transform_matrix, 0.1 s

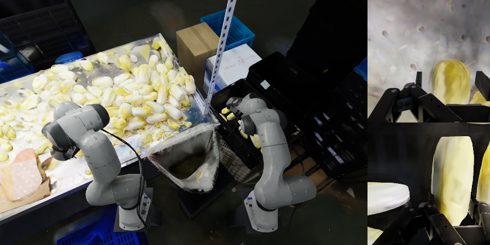R 719 -345 -186, 22 14 -97, 80 54 26, 46. L 295 768 16, -1 -1 -100, -85 52 0, 74. Camera -174 44 1228, 50 3 -87, 1 -100 -3
right matrix: -0.558 0.801 0.215 0.719 0.830 0.539 0.145 -0.345 0.000 0.259 -0.966 -0.186; gripper: 0.046
left matrix: -0.521 -0.854 -0.006 0.295 -0.854 0.521 -0.005 0.768 0.007 0.002 -1.000 0.016; gripper: 0.074

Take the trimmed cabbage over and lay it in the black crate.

right matrix: -0.557 0.802 0.216 0.719 0.830 0.538 0.145 -0.345 0.000 0.260 -0.966 -0.186; gripper: 0.012
left gripper: 0.070
